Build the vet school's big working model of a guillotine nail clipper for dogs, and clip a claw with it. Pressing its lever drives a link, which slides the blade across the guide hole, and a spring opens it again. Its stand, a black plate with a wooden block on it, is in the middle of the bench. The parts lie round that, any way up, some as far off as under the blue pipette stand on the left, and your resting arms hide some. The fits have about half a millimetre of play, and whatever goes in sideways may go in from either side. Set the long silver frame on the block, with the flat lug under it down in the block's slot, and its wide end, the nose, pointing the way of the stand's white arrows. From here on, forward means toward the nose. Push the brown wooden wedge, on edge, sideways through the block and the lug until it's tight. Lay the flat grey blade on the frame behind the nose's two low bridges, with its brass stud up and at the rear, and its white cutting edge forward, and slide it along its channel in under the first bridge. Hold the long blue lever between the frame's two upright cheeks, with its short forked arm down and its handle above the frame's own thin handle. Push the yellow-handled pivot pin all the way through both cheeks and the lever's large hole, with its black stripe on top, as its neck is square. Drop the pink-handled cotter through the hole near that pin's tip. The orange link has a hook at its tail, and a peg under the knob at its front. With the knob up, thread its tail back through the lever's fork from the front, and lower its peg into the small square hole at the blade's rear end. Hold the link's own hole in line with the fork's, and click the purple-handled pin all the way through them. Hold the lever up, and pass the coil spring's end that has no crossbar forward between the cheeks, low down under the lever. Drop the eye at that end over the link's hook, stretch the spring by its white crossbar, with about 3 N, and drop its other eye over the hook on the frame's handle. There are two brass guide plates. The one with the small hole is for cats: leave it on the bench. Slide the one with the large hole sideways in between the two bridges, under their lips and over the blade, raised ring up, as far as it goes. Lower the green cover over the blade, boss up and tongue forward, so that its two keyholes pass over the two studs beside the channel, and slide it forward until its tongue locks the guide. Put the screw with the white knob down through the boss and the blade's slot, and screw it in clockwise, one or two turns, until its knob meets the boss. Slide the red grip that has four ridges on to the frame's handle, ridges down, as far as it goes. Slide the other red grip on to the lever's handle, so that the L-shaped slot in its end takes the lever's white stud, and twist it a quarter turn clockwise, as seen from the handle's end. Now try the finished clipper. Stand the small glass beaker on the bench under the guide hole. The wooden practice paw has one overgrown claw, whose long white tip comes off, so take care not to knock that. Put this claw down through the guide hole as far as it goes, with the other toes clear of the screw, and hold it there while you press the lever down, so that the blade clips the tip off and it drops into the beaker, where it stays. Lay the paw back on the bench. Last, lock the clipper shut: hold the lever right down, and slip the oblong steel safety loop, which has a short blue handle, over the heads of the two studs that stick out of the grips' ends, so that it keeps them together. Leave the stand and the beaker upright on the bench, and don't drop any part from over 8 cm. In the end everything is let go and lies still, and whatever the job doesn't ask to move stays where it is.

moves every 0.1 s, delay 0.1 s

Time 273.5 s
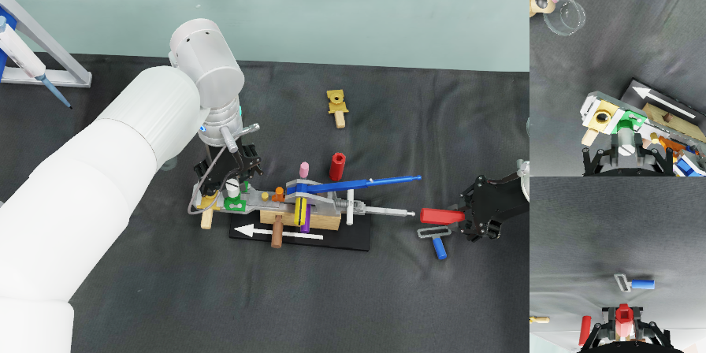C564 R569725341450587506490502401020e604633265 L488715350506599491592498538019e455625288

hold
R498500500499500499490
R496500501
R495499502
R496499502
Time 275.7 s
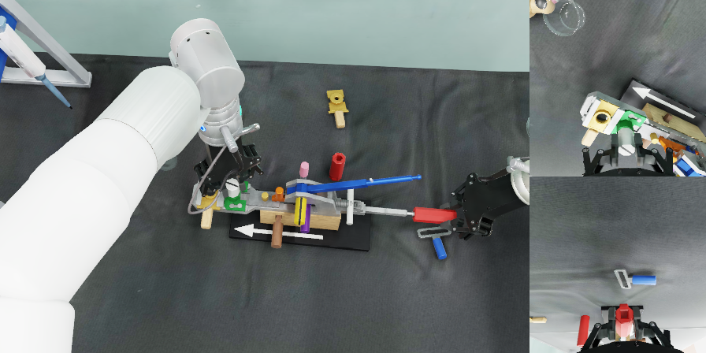C564 R566725342451587505491500400020e602633266 L488715350506599491592498538019e455625288

R494500500
R494499500
R493500500
R500500500500500500490
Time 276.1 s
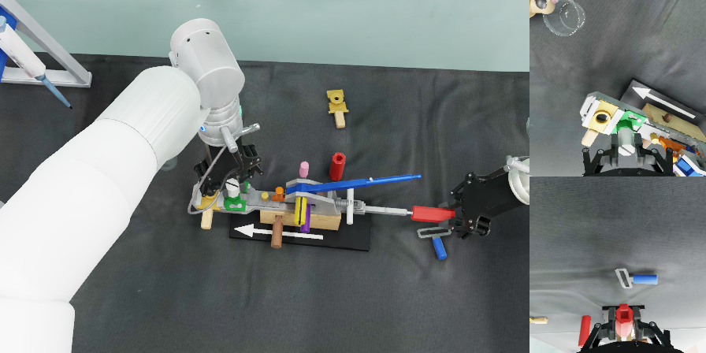C564 R565725342451587505490500400020e602633267 L488715350506599491592498538019e455625288

R500500500
hold
hold
hold
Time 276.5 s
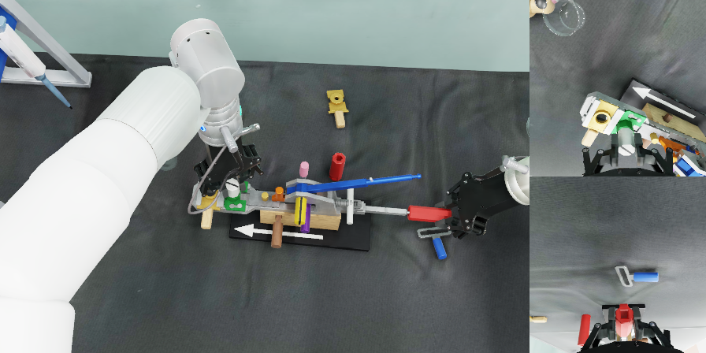C564 R564725342451587505490500401020e602633267 L488715350506599491592498538019e455625288

hold
R500500499500499500508
R500500499499498501500
hold
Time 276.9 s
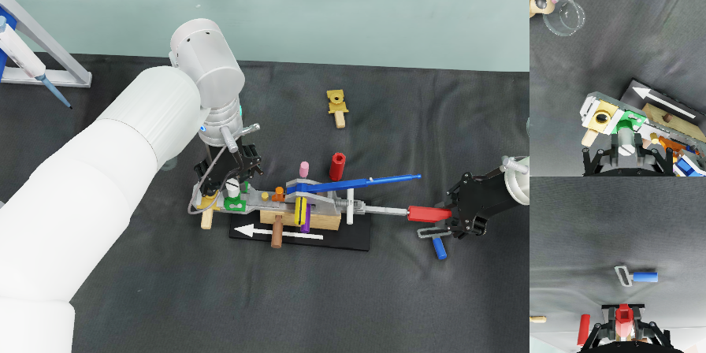C564 R564725342451587505491500400020e602633267 L488715350506599491592498538019e455625288

R500500501
R499499501
R498499501
R498500500
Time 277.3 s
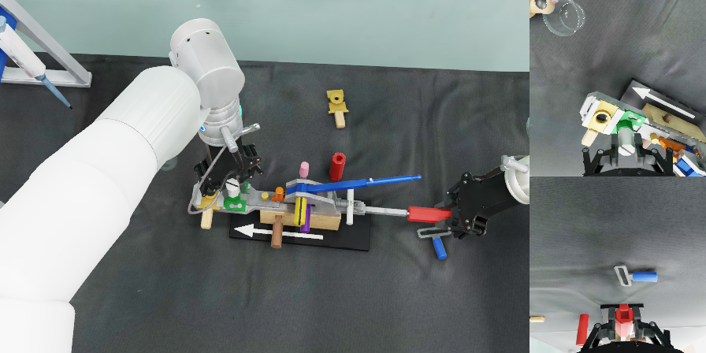C564 R564725342451587504491500400020e601633267 L488715350506599491592498538019e455625288

R498500500
R498500500
R497500500
R496500500
R496500500
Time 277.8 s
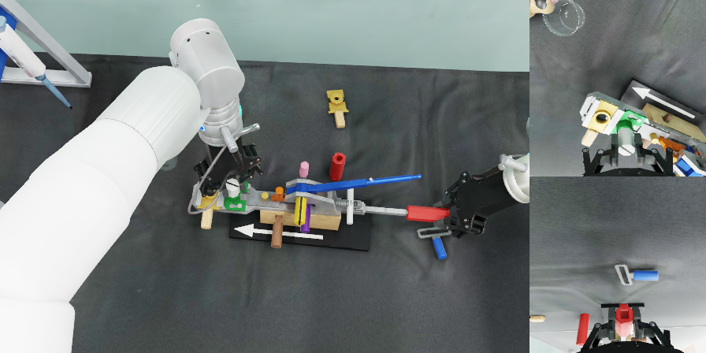C564 R563725342451587504491500400020e601633267 L488715350506599491592498538019e455625288

R495500500
R495500500
R494500499
R493500500
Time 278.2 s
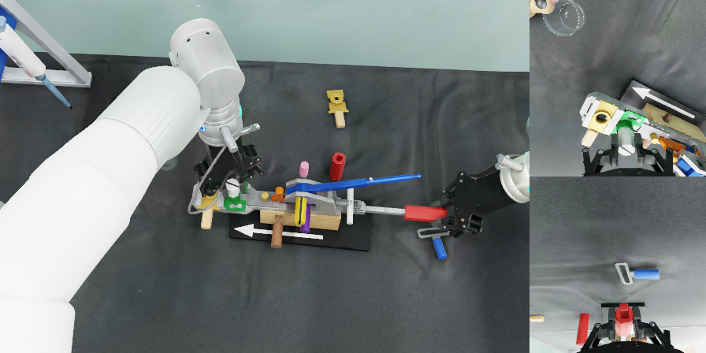C564 R562725342451587504491500400020e600633268 L488715350506599491592498538019e455625288

R494499500
R498499500
hold
hold
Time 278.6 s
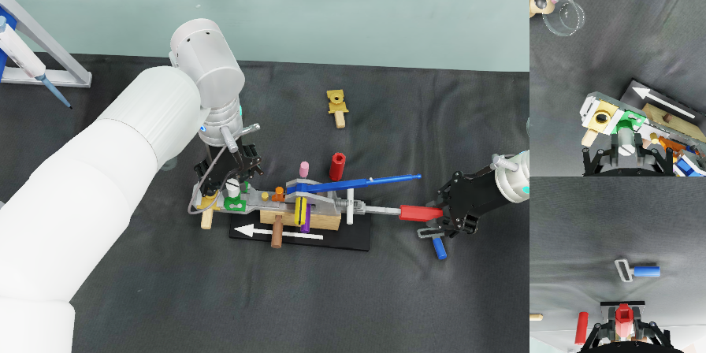C564 R561725342451587504491500400020e600633268 L488715350506599491592498538019e455625288

R498499500500500499500
R496499500
R494500500
R492500500
R491500500
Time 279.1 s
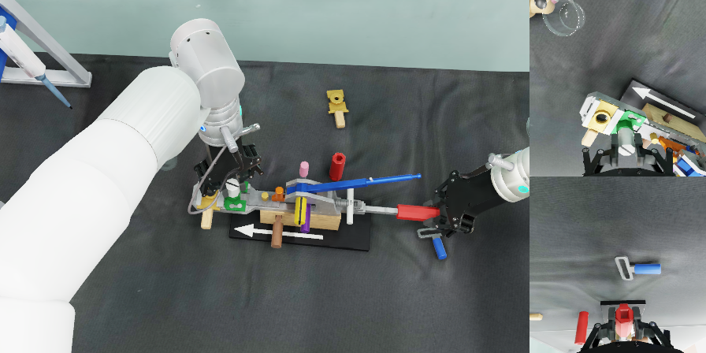C564 R559725342452587504491500400020e600633268 L488715350506599491592498538019e455625288

R491500500
R493500500
R493500500
R492500500
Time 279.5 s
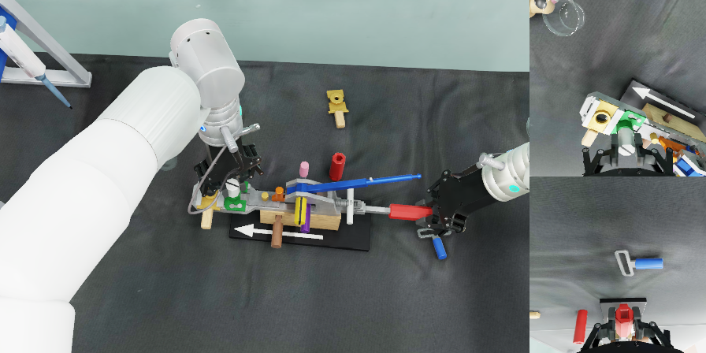C564 R557725343452587504491500400020e599632268 L488715350506599491592498538019e455625288

R493500500
R493499500
R492499500
R492500500
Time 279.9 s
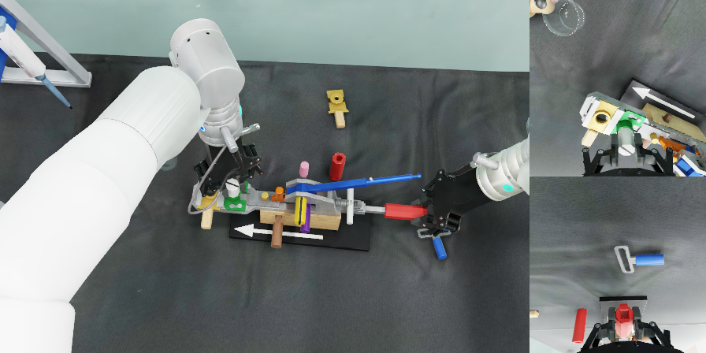C564 R555725343452588504491500400020e598632269 L488715350506599491592498538019e455625288

R492500500
R491500500
R492500500
R493500500
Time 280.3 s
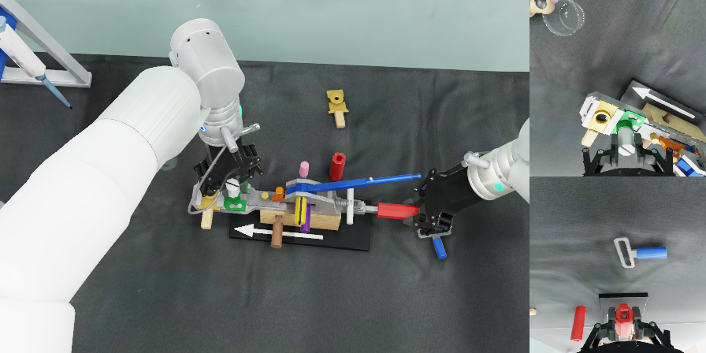C564 R552725343452587504491500400020e597632269 L488715350506599491592498538019e455625288

R492500500
R494500500
R495500499
R494500499
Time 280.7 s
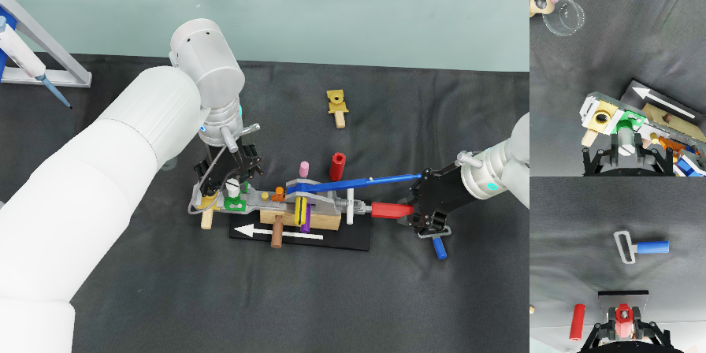C564 R550725343452587504491500400020e596632270 L488715350506599491592498538019e455625288

R494500500
R495500500
R496500500
R497500500
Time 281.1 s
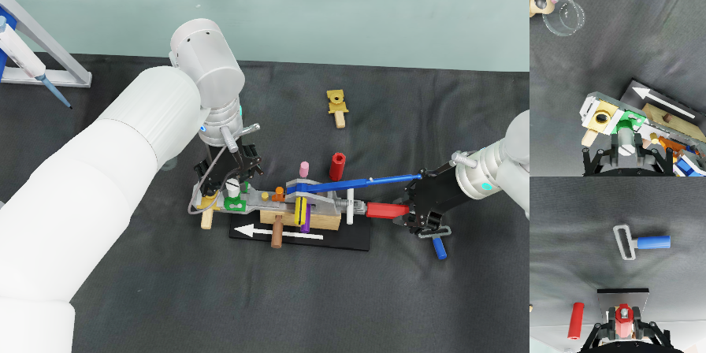C564 R549725343452587504491500400020e596632270 L488715350506599491592498538019e455625288

R497500500
R497500500
R497500500
R498500500
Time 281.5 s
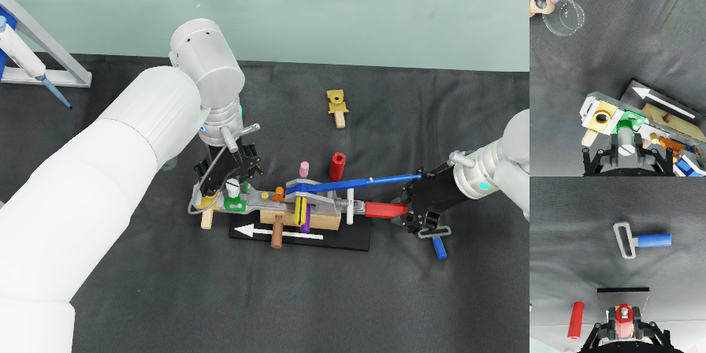C564 R548725343452588504491500400020e595632270 L488715350506599491592498538019e455625288

R498500500
R498500500
R498500500
R498500499
R498500499
R498500500
R498500500
R498500499
R500500500
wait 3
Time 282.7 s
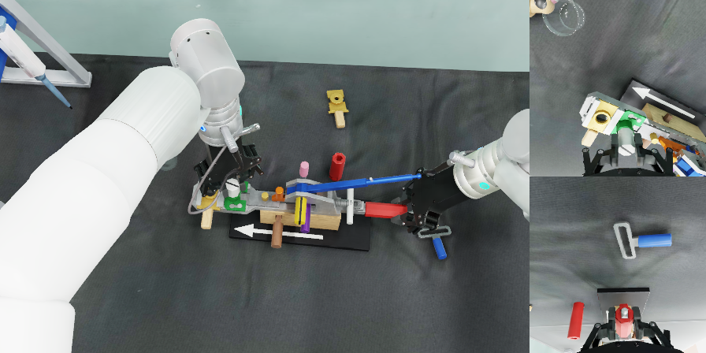C564 R548725344452587504491500400020e595632270 L488715350506599491592498538019e455625288

R500500500500500500514 L500500500500500500528
R500500500500500500509 L500500500500500500528
R502501500500500499505 L498499501500499501519
R502501500 L498498502
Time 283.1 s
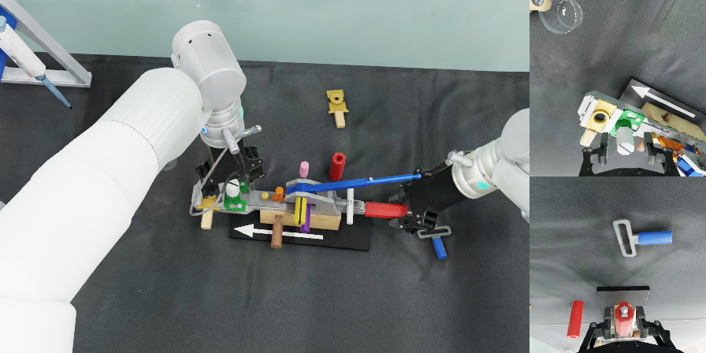C564 R547724344451587504491500400029e595632270 L488715349506599490592498538044e455625288

R502500500 L498499502
hold
hold
R502498499 L499496500
R504494499 L499492501
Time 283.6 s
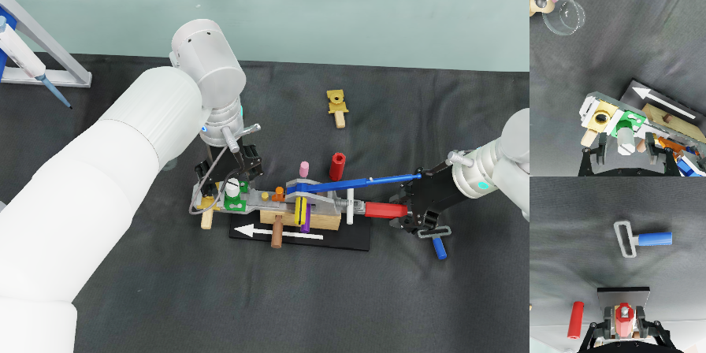C564 R548724343452588504491500400029e595632270 L488715350506599490592498539047e455625288

R508488500 L499485502
R510484500 L499481503
R509484500 L499481503
R508485500 L499483503
